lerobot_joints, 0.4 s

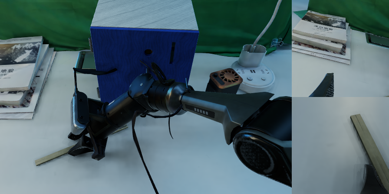R joints 42 142 -108 61 49 -99, 328 189 17, -14 75 -64, 98 20 1, 37. L joints 1 -2 1 1 14 -13, 181 312 164, 98 8 -18, 12 -97 23, 100. Camera 7 41 516, 69 -3 -72, -1 -100 3
{"right_j1.pos": 42.0, "right_j2.pos": 142.0, "right_j3.pos": -108.1, "right_j4.pos": 60.9, "right_j5.pos": 48.5, "right_j6.pos": -98.8, "right_grip.pos": 37, "left_j1.pos": 0.5, "left_j2.pos": -2.1, "left_j3.pos": 1.1, "left_j4.pos": 0.9, "left_j5.pos": 13.5, "left_j6.pos": -12.7, "left_grip.pos": 100}

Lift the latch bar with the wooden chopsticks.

{"right_j1.pos": 41.6, "right_j2.pos": 143.0, "right_j3.pos": -107.1, "right_j4.pos": 62.0, "right_j5.pos": 47.6, "right_j6.pos": -100.4, "right_grip.pos": 36, "left_j1.pos": 0.5, "left_j2.pos": -2.1, "left_j3.pos": 1.1, "left_j4.pos": 0.9, "left_j5.pos": 13.5, "left_j6.pos": -12.7, "left_grip.pos": 100}
